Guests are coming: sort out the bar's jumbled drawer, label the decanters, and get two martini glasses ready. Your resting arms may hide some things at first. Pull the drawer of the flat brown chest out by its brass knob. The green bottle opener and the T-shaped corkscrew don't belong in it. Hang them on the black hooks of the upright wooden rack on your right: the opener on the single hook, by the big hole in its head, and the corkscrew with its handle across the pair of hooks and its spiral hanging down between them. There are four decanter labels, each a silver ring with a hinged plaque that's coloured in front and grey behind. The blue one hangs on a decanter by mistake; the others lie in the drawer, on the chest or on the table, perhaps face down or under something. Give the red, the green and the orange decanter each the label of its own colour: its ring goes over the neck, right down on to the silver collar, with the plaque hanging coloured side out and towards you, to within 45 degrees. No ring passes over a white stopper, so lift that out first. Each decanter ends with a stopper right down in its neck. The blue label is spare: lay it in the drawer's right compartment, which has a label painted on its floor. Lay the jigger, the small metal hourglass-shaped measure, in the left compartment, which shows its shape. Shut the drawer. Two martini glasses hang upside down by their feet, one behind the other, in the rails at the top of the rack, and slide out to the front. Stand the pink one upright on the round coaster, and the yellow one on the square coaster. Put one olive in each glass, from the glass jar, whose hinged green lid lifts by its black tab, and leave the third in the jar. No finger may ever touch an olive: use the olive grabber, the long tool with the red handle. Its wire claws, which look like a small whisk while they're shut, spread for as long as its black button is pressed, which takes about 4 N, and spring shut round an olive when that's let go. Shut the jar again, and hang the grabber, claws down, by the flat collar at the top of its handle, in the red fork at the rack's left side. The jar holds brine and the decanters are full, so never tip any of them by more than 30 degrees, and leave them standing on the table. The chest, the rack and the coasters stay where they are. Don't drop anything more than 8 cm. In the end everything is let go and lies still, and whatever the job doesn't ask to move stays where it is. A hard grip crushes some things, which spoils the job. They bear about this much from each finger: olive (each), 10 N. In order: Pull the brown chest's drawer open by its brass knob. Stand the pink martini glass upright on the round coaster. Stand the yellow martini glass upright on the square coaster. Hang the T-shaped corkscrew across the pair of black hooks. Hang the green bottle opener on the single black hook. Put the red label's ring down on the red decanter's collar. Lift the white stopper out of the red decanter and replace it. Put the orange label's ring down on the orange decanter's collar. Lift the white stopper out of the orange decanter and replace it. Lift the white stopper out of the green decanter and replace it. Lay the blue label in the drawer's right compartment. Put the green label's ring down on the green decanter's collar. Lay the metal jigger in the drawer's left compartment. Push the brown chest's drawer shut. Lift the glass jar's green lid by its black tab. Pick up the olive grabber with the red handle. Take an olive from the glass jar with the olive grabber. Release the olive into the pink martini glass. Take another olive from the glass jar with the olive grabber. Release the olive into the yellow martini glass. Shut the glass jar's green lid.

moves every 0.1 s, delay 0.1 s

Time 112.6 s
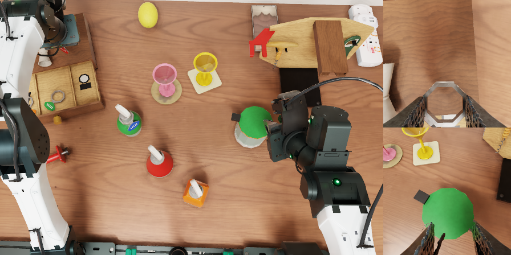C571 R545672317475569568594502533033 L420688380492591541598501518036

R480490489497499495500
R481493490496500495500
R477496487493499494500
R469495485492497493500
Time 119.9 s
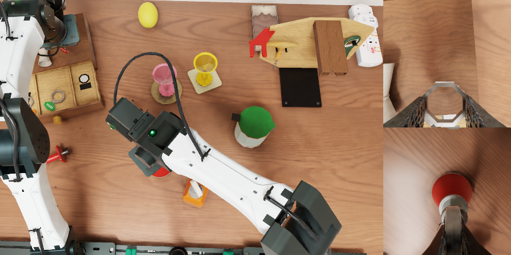C571 R479687302486598514574501567011 L420688380492591541598501518036

R500501501500500500490
R500501501500500500490
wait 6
R498498502
R497496503
R496490504
R495485505
R494479505 L509493490498497499490
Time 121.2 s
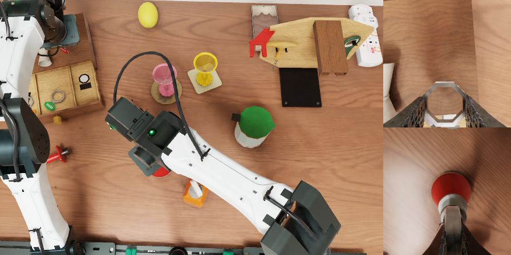C571 R479686302487598514575501567011 L420687380492591541598501518036

R495477504 L517486480497495497490
R495482504 L515485482498494497490
R499483507 L522483479499493497490
R502483510 L525490472496492497490
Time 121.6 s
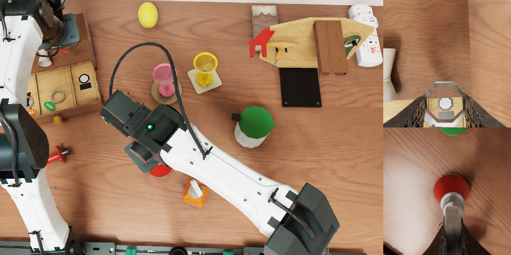C571 R479680302486598514574501567011 L422682376492592539598499522036

R503480513 L528495465493490497490
R502485512 L520499474494492499490
R507491521 L518499474495491499490
R513494529 L519500470495490500490
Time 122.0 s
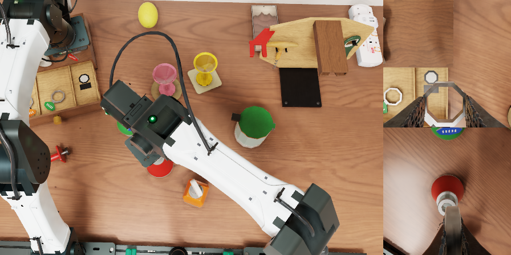C571 R480675305486598515575501566011 L431676367494593536596496527036

R518495537 L524499463493489500490
R513495527 L519499473495491500490
R511495526499496500490 L518499474496490500490
R513495529499496501490 L518503470496489501490
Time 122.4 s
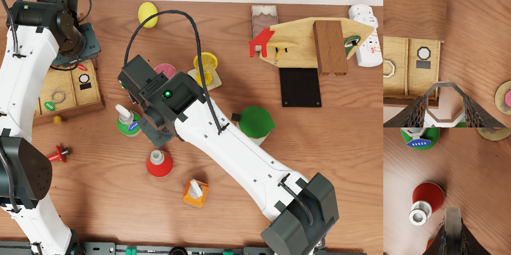C571 R486675314488598515576500565011 L438673359493595532594496534036

R517495537499497501490 L523503463494488502490
R514497528 L517503472496490502490
R512497527500496501490 L516503474497489502490
R513496529499496501490 L516506469496488503490
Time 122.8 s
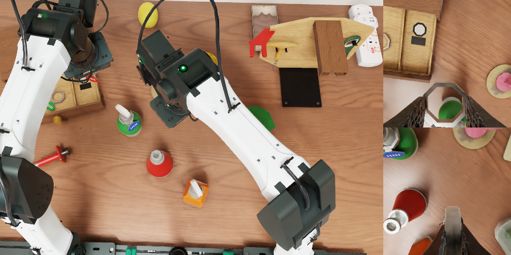C571 R492674324488598515576499565011 L445670350491595529591496541036

R517495536499497501490 L522507463495488503490
R514496528 L516506473497490503490
R513497527500497501490 L515506474498489504490
R514496529499496501490 L515509470498488505490
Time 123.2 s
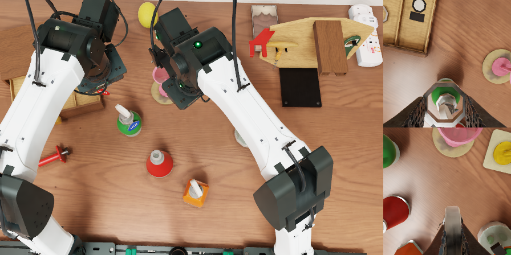C571 R497673333488598515577499564011 L452669341489596526588497547036

R517496537500497502490 L521511463497488505490
R514499529499497501490 L514509472498490504490
R507500514499497501490 L512509473499489505490
R499499504499496502490 L514512471500488506490
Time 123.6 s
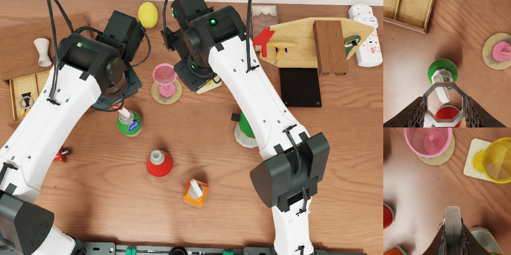C571 R503673343489598515576499565011 L460669331486596524584499554036

R497497501499497502490 L520514464500488506490
R497497501500498502490 L513512474500490505490
R497498501 L511512475501489506490
R498500500 L512514472502488507490
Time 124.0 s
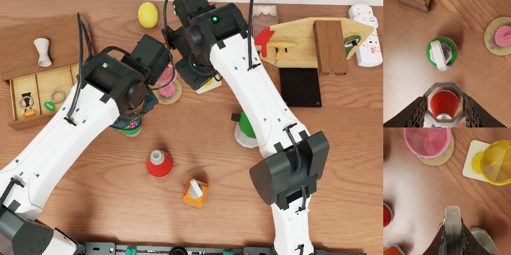C571 R503672344488598515575500566011 L467670322483595524580500559036

L518516465502488507490
L510514475502490506490
L509515477503489506490
L509517476504489506490
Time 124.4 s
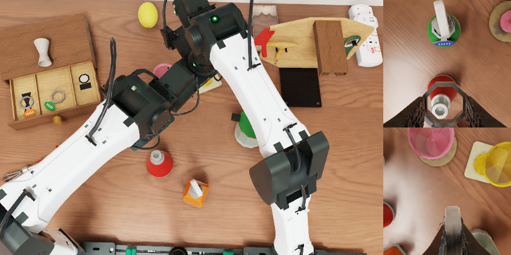C571 R502672343486598514574501567011 L474673313479595524576500565036

L512518473504491507490
L507516478504491506490
L502518486503492506490
L498520491502493506490
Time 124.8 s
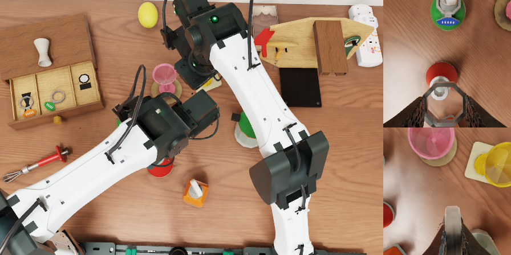C571 R502672344486598514574501567011 L480675305476593526572499569036

L498522493502495506490
L498520495501497506490
L496520497501498506490
L495520499500499506490
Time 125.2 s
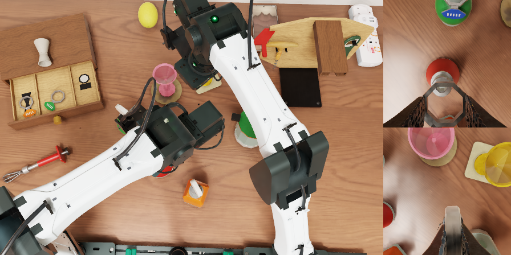C571 R502672344486598514574501567011 L481678303475593527569498572036

L494521498500499506490
L494521498499500507490
L493521498499500507490
L494518498499500507490
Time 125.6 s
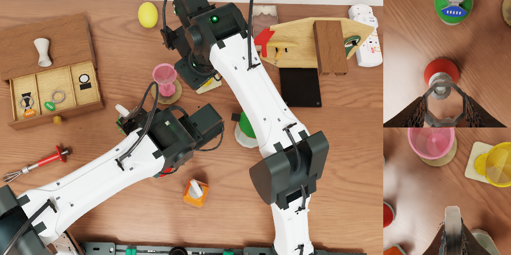C571 R502672344486598514574501567011 L481681304475593527568497573036

L494516498499500507490
L494515498499500507490
L494515498499500507490
L494515498499500507490
L494514498499500507490
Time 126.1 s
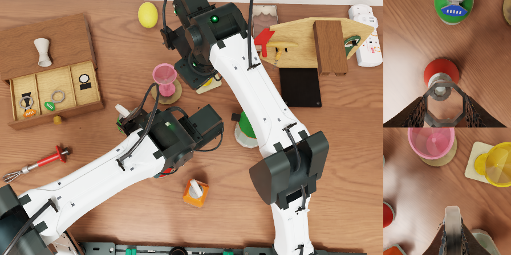C571 R502672344486598514574501567011 L481682303474593527569497573036

L495512499499500506490
L497509499499500504490
L498505500
hold
